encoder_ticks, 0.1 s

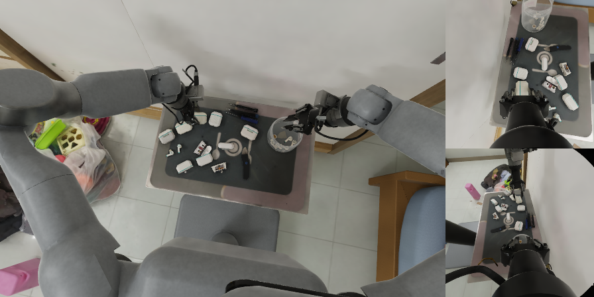R joints 47 43 -109 96 61 -11 -35, 459 -121 150, 4 50 -87, 100 -9 -1, 22. L joints -32 -50 103 -88 -56 24 29, 471 178 36, 4 -25 -97, -99 -16 0, 44. Camera 158 34 1023, 21 4 -98, 16 -99 0
2578,2540,806,3141,2747,1921,1655,22,1679,1480,3222,1052,1412,2321,2378,44

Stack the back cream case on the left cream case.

2578,2540,806,3141,2747,1921,1655,21,1652,1559,3203,969,1336,2405,2305,20
